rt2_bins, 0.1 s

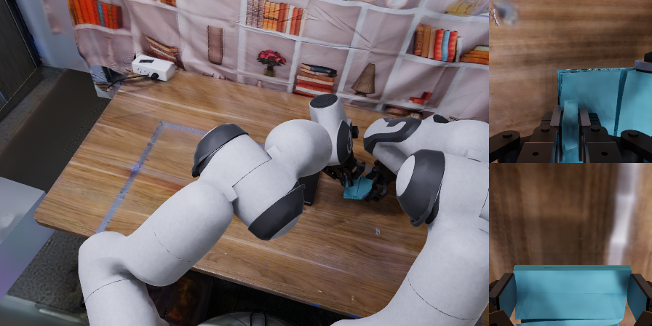R 587 -208 57, -1 34 -94, -100 0 1, 72. L 591 -146 56, 0 -36 -93, 0 -93 36, 9. Camera -228 -53 1157, 58 16 -80, 28 -96 1

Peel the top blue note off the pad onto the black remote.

0 128 128 128 128 128 128 158 128 128 128 128 128 128 255
